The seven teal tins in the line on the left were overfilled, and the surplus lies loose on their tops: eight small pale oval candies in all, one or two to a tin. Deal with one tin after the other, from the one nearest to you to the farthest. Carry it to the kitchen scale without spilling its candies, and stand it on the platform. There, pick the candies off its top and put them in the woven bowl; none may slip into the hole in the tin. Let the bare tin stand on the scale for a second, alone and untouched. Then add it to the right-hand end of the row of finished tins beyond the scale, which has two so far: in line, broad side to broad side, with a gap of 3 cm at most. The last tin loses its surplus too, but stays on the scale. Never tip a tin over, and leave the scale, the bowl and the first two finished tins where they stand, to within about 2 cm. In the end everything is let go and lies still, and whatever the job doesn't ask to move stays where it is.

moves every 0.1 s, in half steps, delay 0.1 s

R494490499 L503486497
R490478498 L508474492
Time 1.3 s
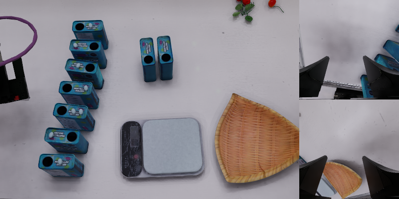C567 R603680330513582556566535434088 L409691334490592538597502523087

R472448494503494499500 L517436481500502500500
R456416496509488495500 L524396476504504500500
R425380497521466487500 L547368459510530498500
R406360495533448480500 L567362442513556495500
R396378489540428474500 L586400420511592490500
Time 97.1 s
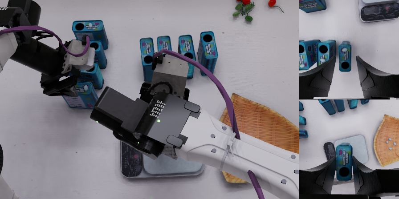C567 R508666314514576563598499480035 L456680338563577495494498400053

R630442612503462499490
R637448620504458500490
R625462621504452500490 L500504504500504500500
R611472624504448500490 L499510508502506501500
R602488635507450499490 L500518511502506501500
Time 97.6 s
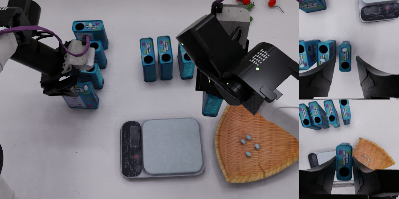C567 R538656335505578563600499493035 L456680338563577494494498400053

R595496645510454502490 L499524513504504500500
R564522651514464504490 L499526513
R531548661514472504490 L499530508
R487574658515480505490 L498532505
R461584651517484505490 L498534505
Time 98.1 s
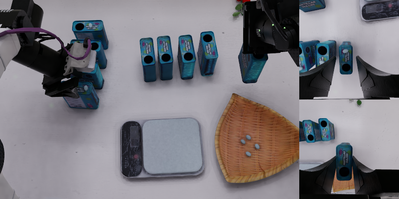C567 R556664357498580560600498505035 L456684339563577494493498400053

R458574628519490506490 L498534504500502500500
R462560610521494507490 L497532503
R469542585521494507490 L497524501
R471532566521494507490 L497516501
R474522548517494505490 L497510501
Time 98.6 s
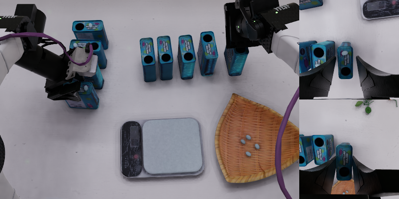C567 R552681370497580560600498507035 L456688339563577494493498400053

R479524532511494505490 L497508501
R481526522507494503490 L498508499
R486526518505496502490 L498508499
R487524518505496502490 L498506499
R487520518505496502490
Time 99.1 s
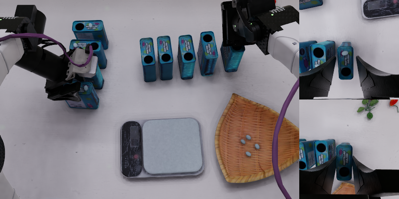C567 R550682371496578562600499508035 L456689339563577494492498400053

R488518521505496502490
R489518519505496502490
R490516517505496502490
R492508514505496502490
R493498510505496502490
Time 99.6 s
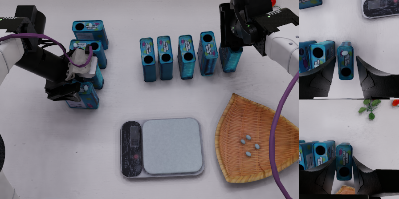C567 R550685373495578563600499509035 L456689339563577494492498400053

R494492508
R498492504
R500496500
hold
R502498496
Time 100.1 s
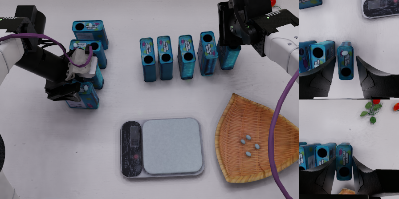C567 R549685374493576564599500510035 L456689339563577494492498400053

R502498496
R502498496
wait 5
R502504496
R500510496502502501490
R501518494
R499518497
R498506505508502501490
R498510504
R502510501502504501514
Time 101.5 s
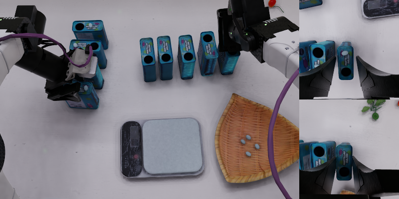C567 R549689373493576565599500510035 L456689339563577494492498400053

R503510497498504499508
R504508495496504498506 L500500500497500501474
R504508495 L500500500497500501474
R507498485 L502500501499500502482
R506486476 L501500503500500500493
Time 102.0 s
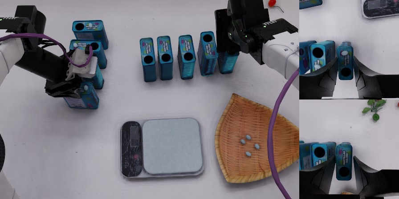C567 R548689373493576565599500511043 L456689339563577494492498400035

R510458452 L504486502500500500493
R513428431 L505472502500500500493
R513406421 L523438502500498500490
R514404423 L542406499500494500490
R520432415493488497500 L577390495500478500490
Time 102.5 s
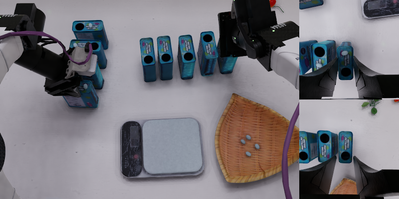C567 R549677363492574566599501511043 L456686340563578494493498400035

R528468403482474492500 L609386487500466500490
R542490370469446486500 L615396477501444498490
R554492344462422483500 L608404484507426499490
R567484339463414484500 L592426486509406495490
R569478345465412485500 L585444485509392495490
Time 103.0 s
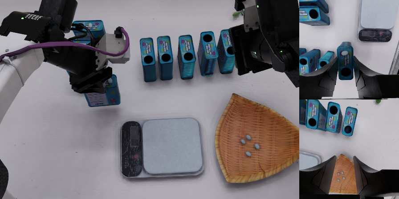C567 R556668343480582554593497538043 L476673334560580507518495402035

R553486366470422489500 L582456484510386493490
R541498383469432491500 L580456483514384493490
R527504414474452495500 L572456486519386491490
R519500438481466498500 L563456486522388490490
R510494463488480501500 L557458484523390488490
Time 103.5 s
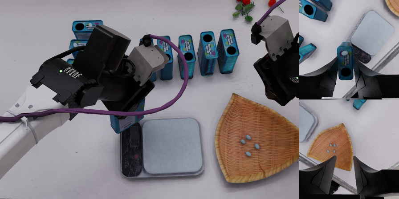C567 R564666326470589534574499568043 L491673322540584535567499426035

R505490478494488504500 L556460483523392488490
R501488487496494505500 L561462481524398486490
R501490492 L567466482524404486490
R501488494 L562480495522426486490
R502488495 L549490504520448485490
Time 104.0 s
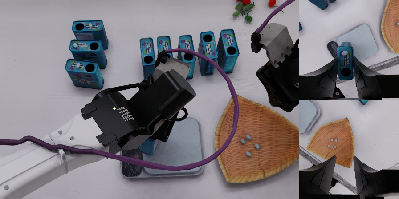C567 R565666323469590531570500571043 L505674312517582554593503465035

R502488496 L524498515519466487490
R498492499 L514500522518480488490
R498496499 L512502523517486490490
L511508520515490491490
L513508521515492491490
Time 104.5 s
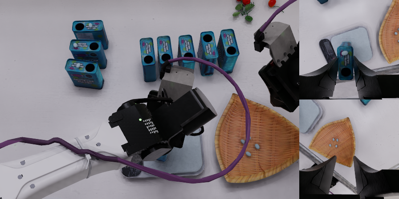C567 R565664323467590530570502571043 L506679311512582556597503475035

L513506519516494489490
L513502521517494490490
L513504519515494491490
L507508514511494494490
R500500500 L500500500500500500490
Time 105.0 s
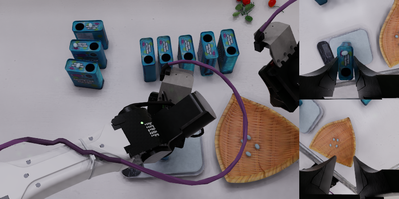C567 R565664323467590530570502571043 L507681312513580559597502476035

L500500500
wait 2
L500500500504496500490
L499502502508494497490
L497504497510494498490
L494508493510494498490
L494508495509496500490
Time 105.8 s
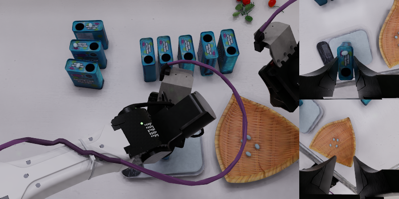C567 R565664323467590530570502571043 L507681312513579560597501477035

L495508496506496501490
L495508498
L495508498
L495508498
L495508498
L495508498
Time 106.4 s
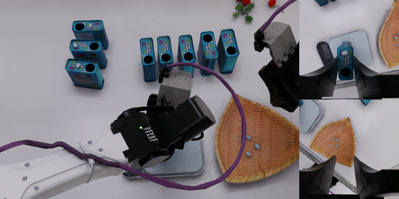C567 R565664323467590530570502571043 L507681312513578562597501477035

L494508499
L494506499
L494506499
L494508499
L494506499
L495506498
L496502498500498500540
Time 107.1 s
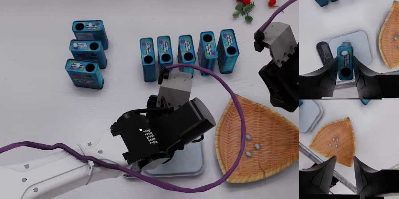C567 R565664323467590530570502571043 L507681312513577562598501478035

L498498499500500500540
L502494501500500500538
L511482505504500495508
L512468503504500495505
L512454499504500495500
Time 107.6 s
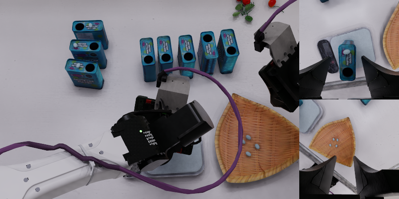C567 R565664323467590530570502571043 L505683311511578561598503478079

L509420489504500495500
L511384481506500492500
L510372483507500490500
L500376485507502490500
L485402504506532492500
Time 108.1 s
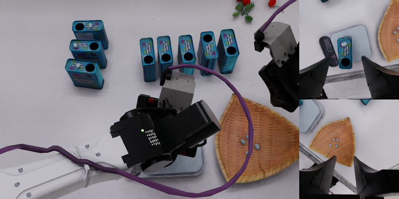C567 R565664323467590530570502571043 L507673307511579560597504477080

L479420523505564494500
R487500499500498500500 L455444552505598494493
R477500498500496500500 L433462582508618492493
R442500494498488499495 L418478595509630491489
R409502488499478497495 L420482596509638489493
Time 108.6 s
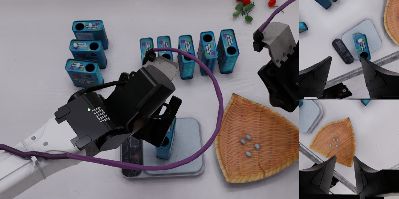C567 R563664322467590529569502572041 L490670317530584546582502443072

R366502482499468497491 L425482594509642484490
R343504483497462497494 L422488592509644484494
R330510483495460496490 L418486597505642483491
R328514483494458493494 L410482598504638480495
R337516482494462493492 L414482600507624479493
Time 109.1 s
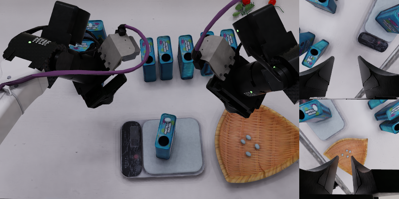C567 R532663317461590519546501589027 L470675337550586514534495406058

R347514485496464494500 L418486597507612479500
R375524486496470494494 L437502577508588482500
R398534488496476494500 L461514553508564482500
R437546489496484494500 L494510508505540483500
R459552495496490494500 L514494498507524484500
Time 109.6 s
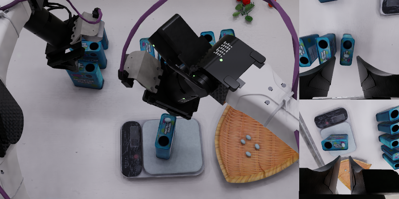C567 R506666315458590511526500597020 L455683355553584490491494401055

R481546498498494495500 L521478498509512484500
R493546497496496494500 L521476496505508485500
R499546493495498491500 L520472500507506485500
R500542491493498490500 L519470502507504485500
R499536493494498493500 L519470502507504485500
